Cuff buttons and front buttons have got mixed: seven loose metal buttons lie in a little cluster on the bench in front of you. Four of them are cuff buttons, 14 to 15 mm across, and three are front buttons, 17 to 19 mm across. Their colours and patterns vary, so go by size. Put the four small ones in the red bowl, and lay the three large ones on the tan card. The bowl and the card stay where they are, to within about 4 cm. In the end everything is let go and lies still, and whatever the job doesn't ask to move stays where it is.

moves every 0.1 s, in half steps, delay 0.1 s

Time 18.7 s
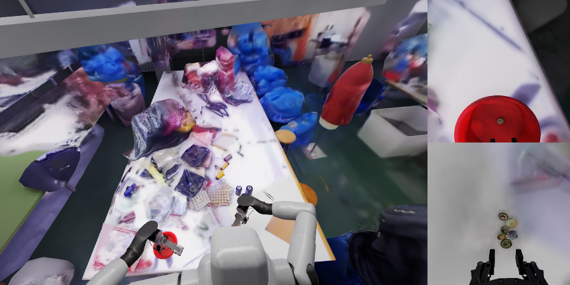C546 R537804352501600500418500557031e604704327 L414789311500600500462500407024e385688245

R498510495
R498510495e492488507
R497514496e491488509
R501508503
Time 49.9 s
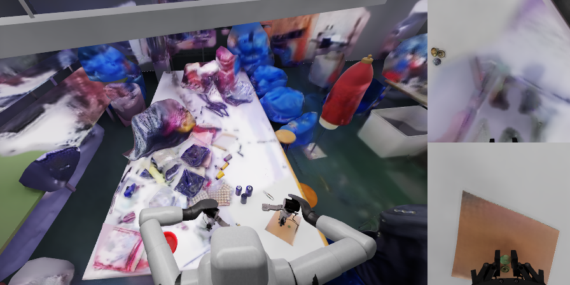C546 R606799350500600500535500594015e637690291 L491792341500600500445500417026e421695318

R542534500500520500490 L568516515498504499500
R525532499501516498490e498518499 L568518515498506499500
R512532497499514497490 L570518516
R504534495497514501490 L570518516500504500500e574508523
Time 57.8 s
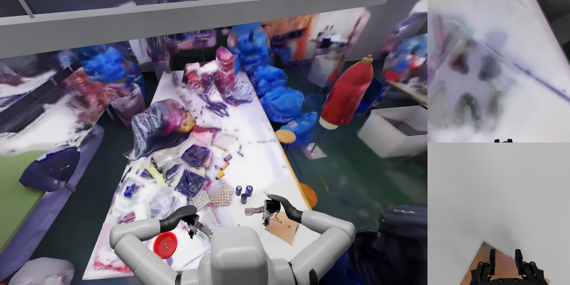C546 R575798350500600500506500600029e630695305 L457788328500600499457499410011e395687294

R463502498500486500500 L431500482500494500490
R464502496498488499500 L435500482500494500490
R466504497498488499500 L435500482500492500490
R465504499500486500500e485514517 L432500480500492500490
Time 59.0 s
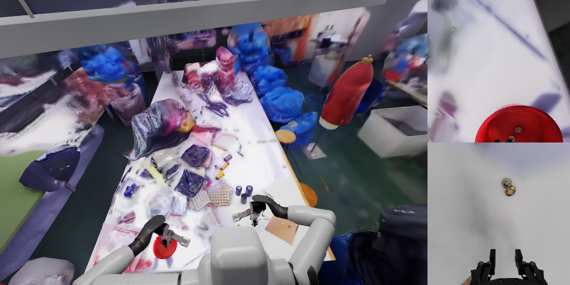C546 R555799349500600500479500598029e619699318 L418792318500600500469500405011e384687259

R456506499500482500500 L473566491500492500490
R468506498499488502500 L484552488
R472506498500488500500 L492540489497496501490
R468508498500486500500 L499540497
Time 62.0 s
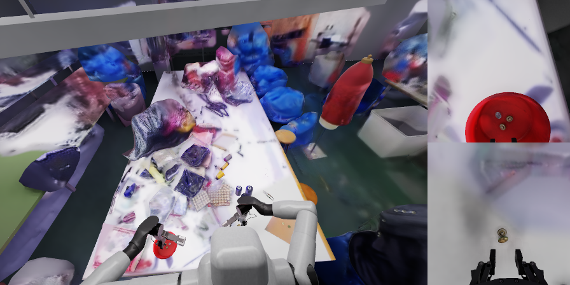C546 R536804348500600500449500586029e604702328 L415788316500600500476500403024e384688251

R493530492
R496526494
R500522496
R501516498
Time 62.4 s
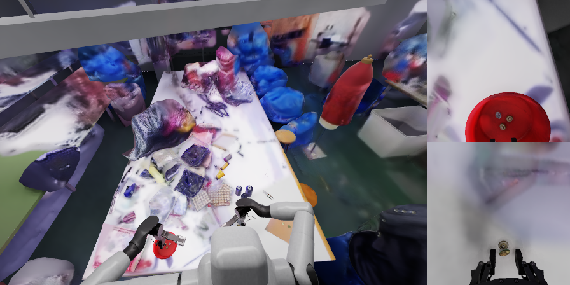C546 R535809347500600500449500586029e602705328 L415788316500600500476500403024e384688251

R501512498
R498508499
R498506499
R498504499500500500470
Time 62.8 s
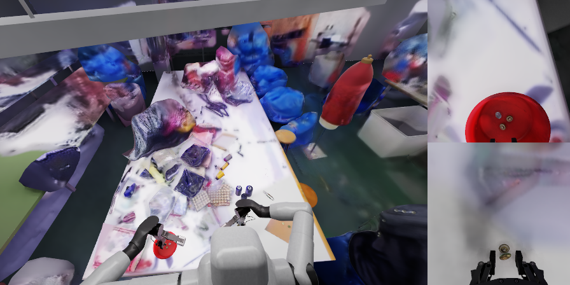C546 R535810348500600500449500586029e602706328 L415788316500600500476500403024e384688251

R499504497500500500470
R501504498500500500482
R501502498500500500485
R501502498500500500485
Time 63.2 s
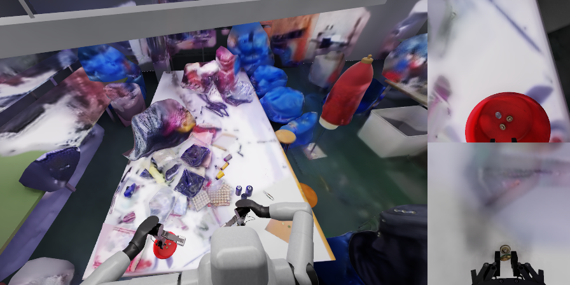C546 R535811347500600500449500586015e602705328 L415788316500600500476500403024e384688251

R501502498500500500485
R501490498
R501476498
R501460503
R498452504
R498468504
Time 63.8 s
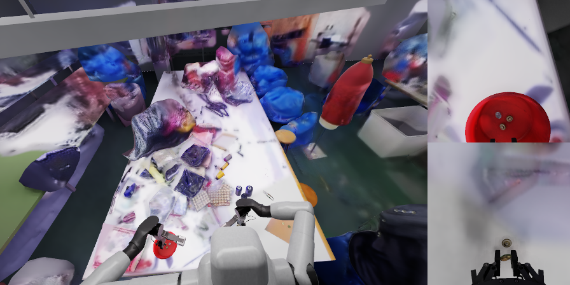C546 R535805347501600500449501586015e603703328 L415788316500600500476500403024e384688251

R498488504
hold
hold
R523490498500512500490 L526500506500498500500
R544484497500524500490 L552500512500494500500
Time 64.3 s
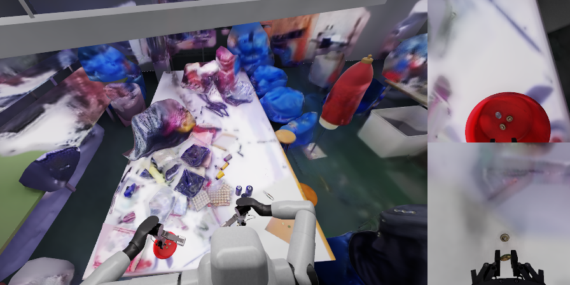C546 R537803347500600500452500588015e606702327 L416788317500600500477500403024e384688254

R557484497500528500490 L571500515500494500500
R561486494499528502490 L573502514498496499500
R561488494500526500490 L572502513498496499500
R561490494500526500490 L570500516500496500500
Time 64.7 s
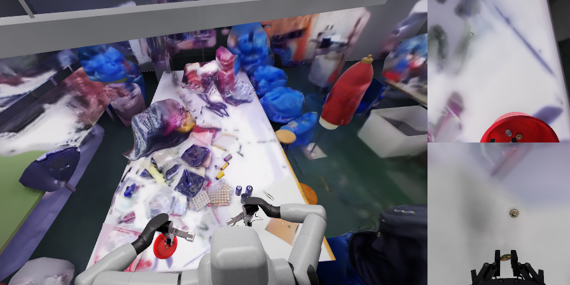C546 R549800346501600500470500595015e615700320 L430788320500600500482500402024e385688265

R562492492500526500490 L573500515500496500500
R562494492500526500490 L571500515500496500500
R562496492500526500490 L573502515498496499500
R563498493500526500490 L575502514498496499500
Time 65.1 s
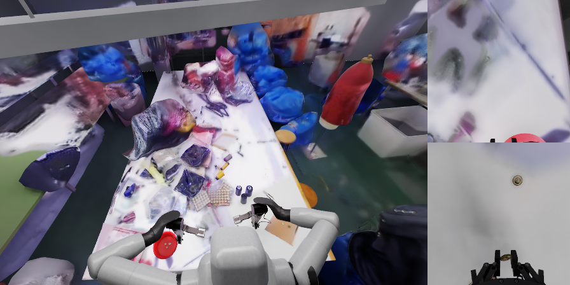C546 R561799345500600500488500599015e624698312 L444788324500600500487500401024e388689278

R562498492500526500490 L570502516500496500500
R562498492500526500490 L571502515500496500500
R563498493500526500490 L573502515500494500500
R563500493500526500490 L571500515500494500500e535532555
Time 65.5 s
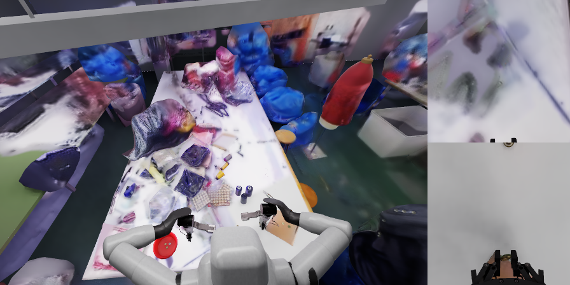C546 R574798344500600500506500600015e631696303 L458788327500600500491500400024e394693292

R563500493500526500490 L571502515498496499500
R564500491500526500490 L573506514498496499500
R563500493500526500490 L571506515500494500500
R563500493500526500490 L572506513498494499500
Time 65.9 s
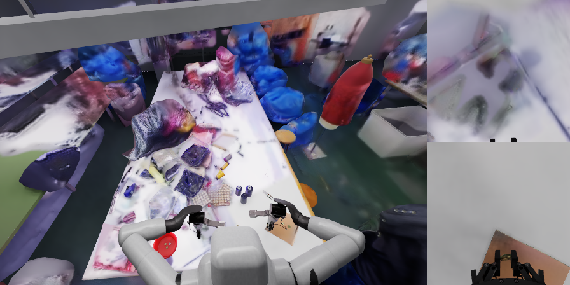C546 R586798342500600500524500597015e635694294 L471789331499600500495500400024e403698303

R565500494500526500490 L573508514498494499500
R564500496500524500490 L573508515501494498500
R564502496500524500490 L570508516500496500500
R565504494500526500490 L565508523501496503500
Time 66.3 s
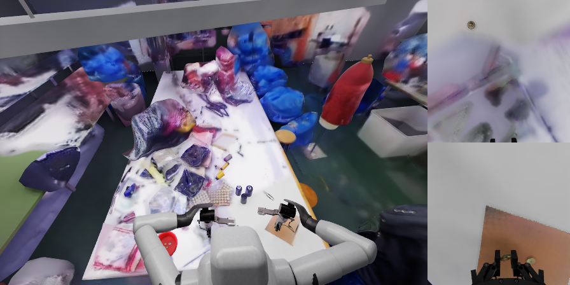C546 R598798341500600500541500591015e638691287 L486791333501600499500499400024e415699313

R563504493501526498490 L563510522503494504500
R551516496501524498490 L564512520501494503500
R542530496500524500490 L566514519502496501500
R536534495498522499490 L565514516502496501500
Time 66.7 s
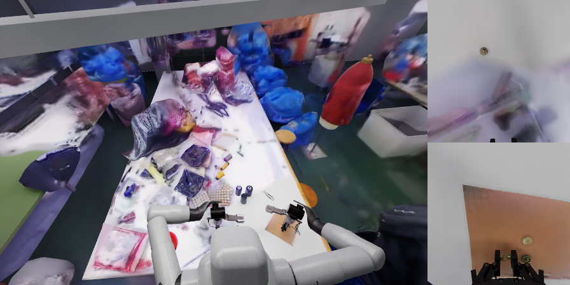C546 R609802341500600501557500582015e639690283 L500793337500600500505500400024e429696322

R523534494498522499490 L567518513499494502500e573504524
R511534496500520500490 L568520515499492502500
R504526495498514499490 L549514513
R502518496497512501490 L547514508500496500500
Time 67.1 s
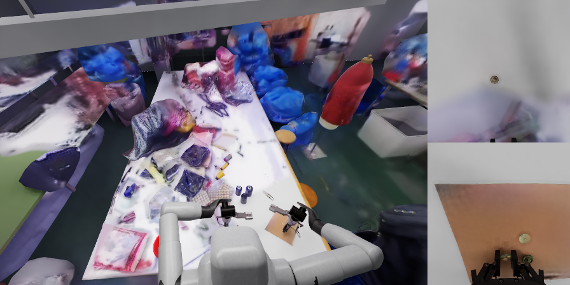C546 R612808340500600500568500574015e639692284 L512796340500600500509500400024e443698326

R501514498500512500490 L554516508498494499500e560502509
R502508501500508500514 L555518507498494499500e563498508
R498502499500502500513 L542514514502494501500
R500486500500500500510 L535512510502494501500
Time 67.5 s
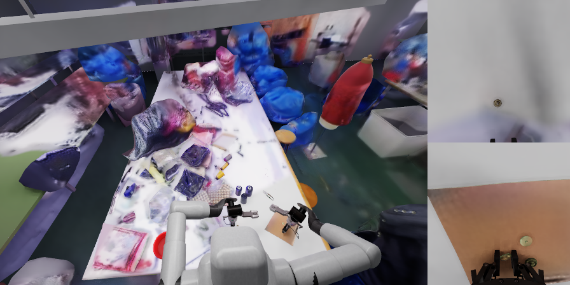C546 R612809340500600500572500570026e639692285 L522799343500600500514500401024e453699327

R499472497 L534512503499494502500
R509450495500500500540 L527510500e539486501
R513440491500500500540 L518506500498498499500e531474504
R514444494503502499531 L506502510
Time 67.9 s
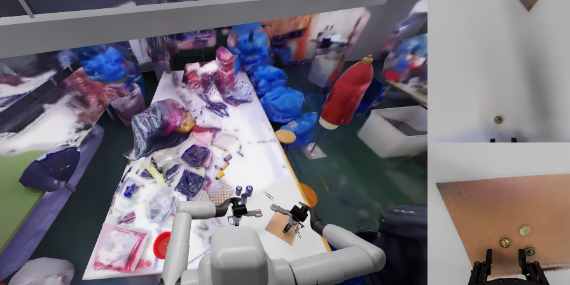C546 R614801338500600499571501570058e640689281 L527801343500600499516499401024e459699327

R509454495503500499512 L506502505502498501500
R511464492 L507502499
R512474490 L506502496e515484501
R512480490 L505502498e517480502
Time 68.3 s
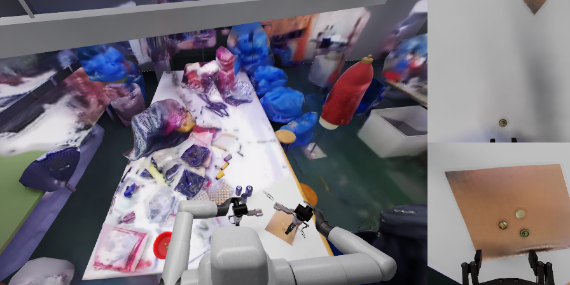C546 R616794336500600500571500570070e641686275 L528802343501600499518499402024e461697327

R508484493 L502500505501498503500
R507486495
R507488495
R507488495 L504500497
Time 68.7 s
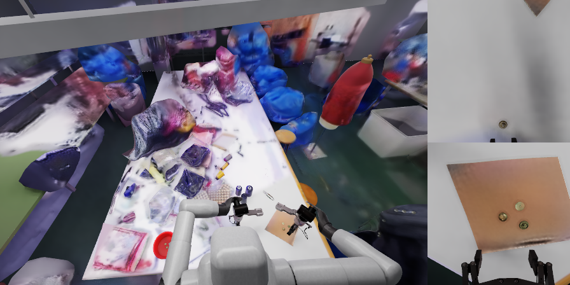C546 R617792334500600500571500570070e641684272 L528802344500600500519500402024e463695327

R506486496 L504502497e511488501
R505488498 L504502497e511486501
R503494499
hold
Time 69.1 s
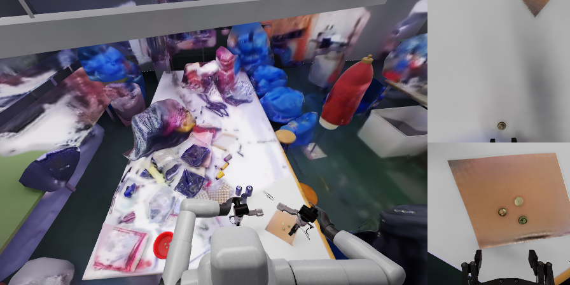C546 R618790334500600500571500570070e641684270 L529802344499600500518500402024e464695327

hold
hold
hold
hold
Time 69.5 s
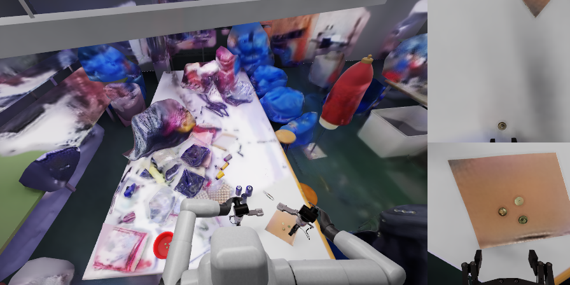C546 R618790334500600500571500570070e641683270 L529802344499600500519500402024e465695327

L508510502
L514522503
L514530498
L512532493
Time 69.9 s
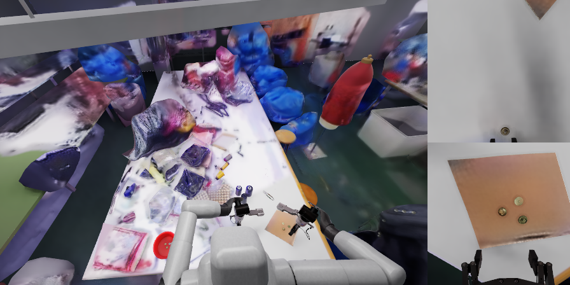C546 R618790334500600500571500570070e641683270 L531805345499600501518501402024e466699327

L507526495
L505520494
L502514496
L502512496
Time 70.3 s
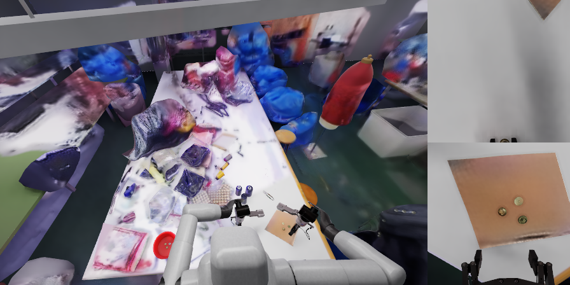C546 R618790334500600500571500570070e641683270 L532809345499600500519500402024e466705325

L501508498
L500506496
L499504497500500500476
L500502500500500500476
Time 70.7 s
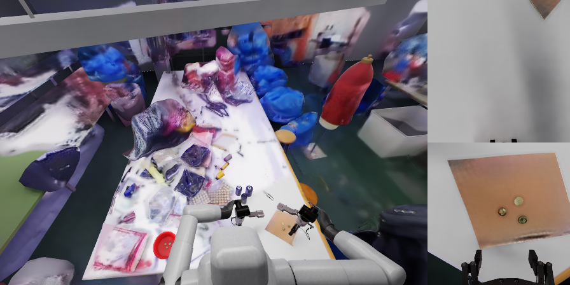C546 R618790334500600500571500570070e641683270 L532810344500600499519500402014e466707325

L500502500500500500486
L500502500500500500488
L500502500500500500488
L500502500500500500488
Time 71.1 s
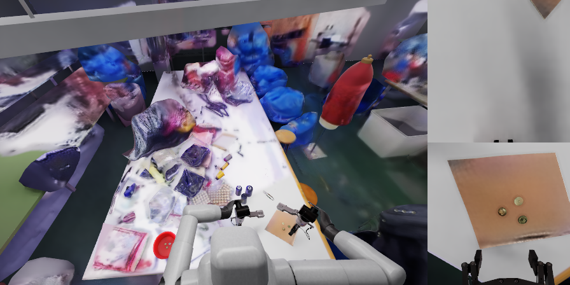C546 R618790334500600500571500570070e641683270 L532810345500600500519500402013e466706325

L500488500
L498474499
L499460502
L498454504e493458510
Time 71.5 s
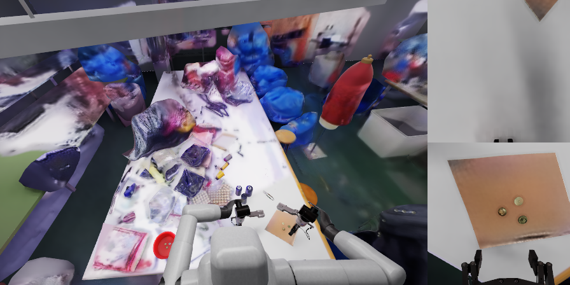C546 R618790334500600500571500570070e641683270 L532806344499600499519499402013e465705326

L500470504e498466508
L497488510
hold
hold
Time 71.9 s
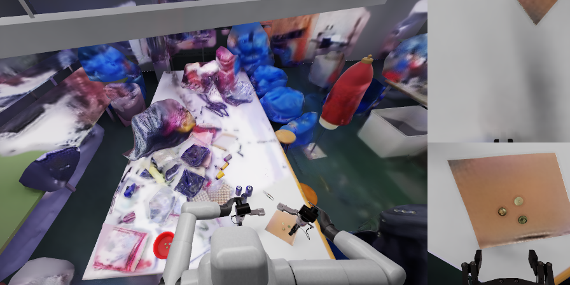C546 R618790334500600500571500570070e641683270 L532802344500600499519499402013e462700327

hold
L478488496
L458476491
L442468487
L438466485e437450505
L442470487e449442504
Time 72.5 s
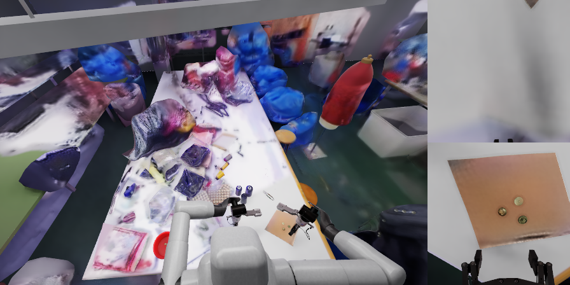C546 R618790334500600500571500570070e641683270 L522797341500600498519498402013e453697327

L434472494
L433476487
L438478485
L438482485e455442491
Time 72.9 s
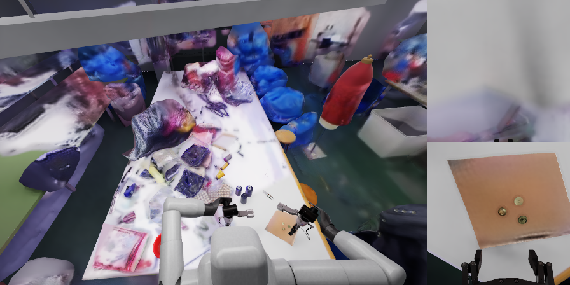C546 R618790334500600500571500570070e641683270 L510792338499600499518500402013e442688327

L432484485e457434488
L429484490
L434488485
L431490482e453456477
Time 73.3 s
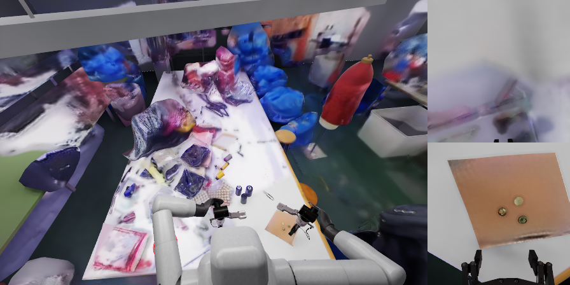C546 R618790334500600500571500570070e641683270 L497790335500600500518500402013e433679324

L435492484e460454478
L431492486
L430496484
L435498482
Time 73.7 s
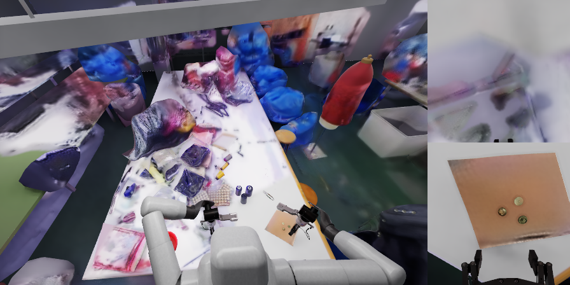C546 R618790334500600500571500570070e641683270 L483789332500600500518500402013e424673319

L435498482
L431498482
L435498484e437504456
L435498482e433512450
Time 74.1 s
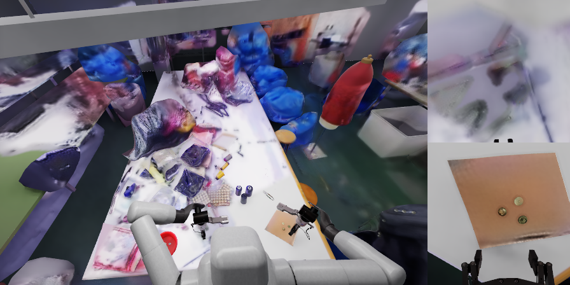C546 R618790334500600500571500570070e641683270 L470788329499600500518500402013e414670311

L435500477
L437502478
L435500482e443510439
L431498482e438516427
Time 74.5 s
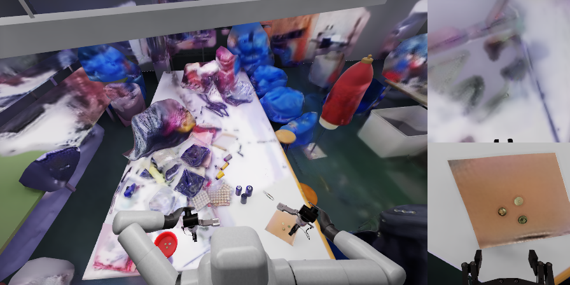C546 R618790334500600500571500570070e641683270 L457789325499600500517501401013e403671301

L439500479
L438500481
L434498481e453514419
L437498483e453532410
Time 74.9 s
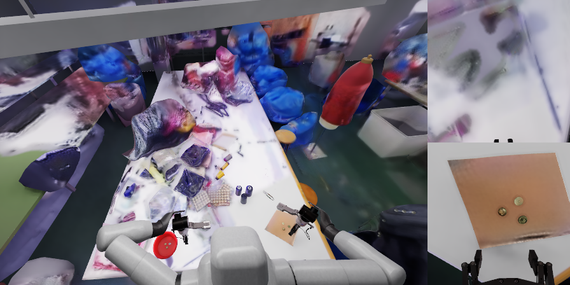C546 R618790334500600500571500570070e641683270 L443789322499600500517500401013e393673287

L441500480
L435500479
L440500482e471540404
L440500482
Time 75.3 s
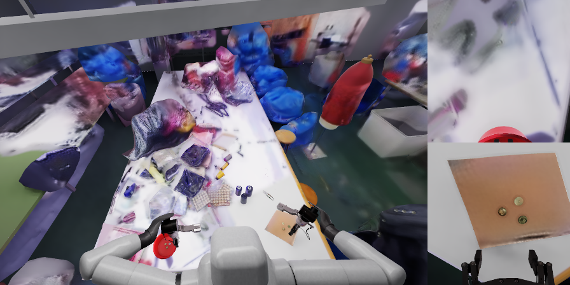C546 R618790334500600500571500570070e641683270 L430788318499600500517500401013e386680269

L436502480
L438502485
L443516485
L441530484
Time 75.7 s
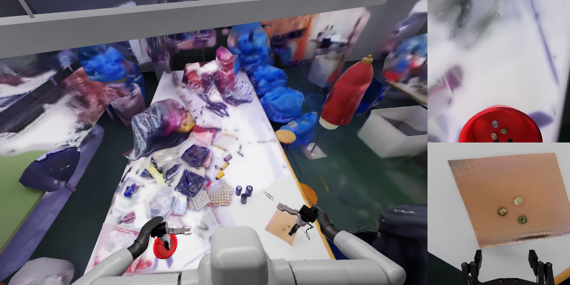C546 R618790334500600500571500570070e641683270 L418790315499600500517500402013e384686254

L446532483
L463548484
L475564488
L484548488
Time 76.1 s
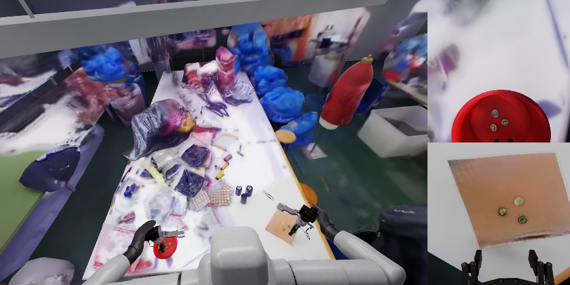C546 R618790334500600500571500570070e641683270 L410799313500600501519501402013e384688252

L492538489
L498538495
L498532495e500512513
L498520495e500518500
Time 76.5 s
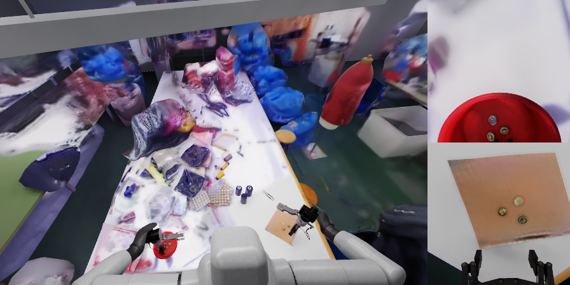C546 R618790334500600500571500570070e641683270 L409806313500600501518501402013e384687257

L498512490498498499516
L498506490498498499516
L497502496500500500513
hold
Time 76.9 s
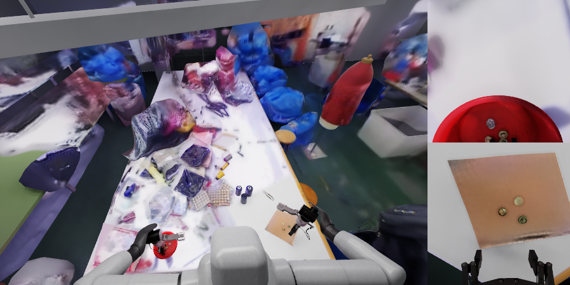C546 R618790334500600500571500570070e641683270 L409807312500600500519500402027e384689257

hold
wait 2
L500488500
L499476502
L501440503500500500540
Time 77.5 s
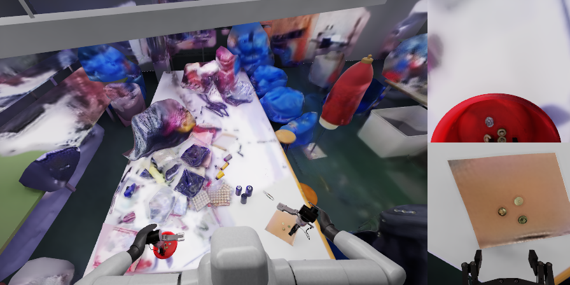C546 R618790334500600500571500570070e641683270 L409805311500600499518499402027e384689254

L498412504500500500540
L486404506503498499531
L471406504504498500512
L462422501
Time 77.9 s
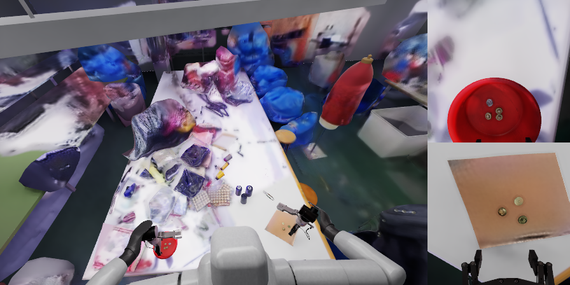C546 R618790334500600500571500570070e641683270 L405787310500600498518498402069e385688243

L458438500
L473468500e505490480
L489490504e501488498
L502502496
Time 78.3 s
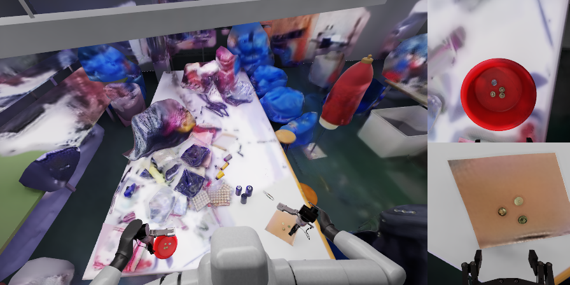C546 R618790334500600500571500570070e641683270 L400780311499600500519500402069e387689236

hold
hold
hold
hold
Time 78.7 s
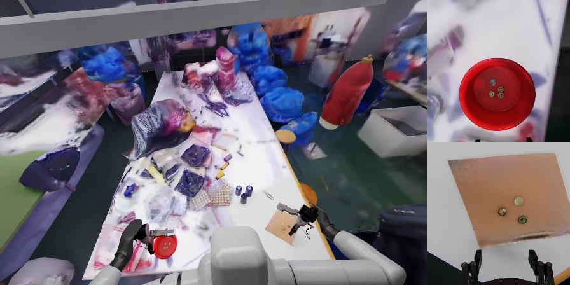C546 R618790334500600500571500570070e641683270 L400780310499600500519500402069e387688236

hold
hold
hold
hold
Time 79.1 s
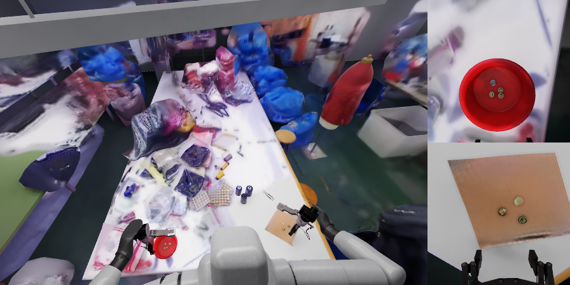C546 R618790334500600500571500570070e641683270 L400780310500600500519500402069e387688236

hold
hold
hold
hold
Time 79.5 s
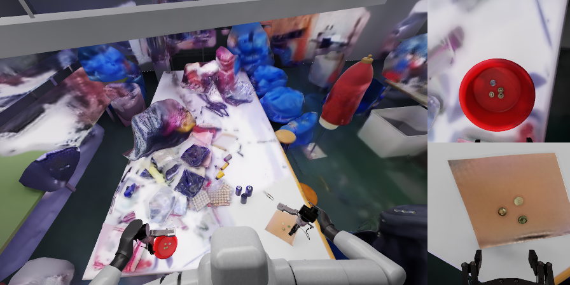C546 R618790334500600500571500570070e641683270 L400780310500600500519500402069e387688236

hold
hold
hold
hold
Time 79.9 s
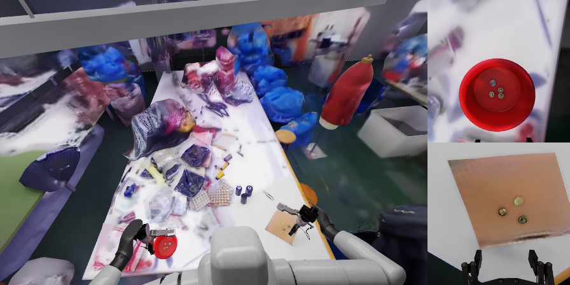C546 R618790334500600500571500570070e641683270 L400780310500600500519500402069e387688236

done
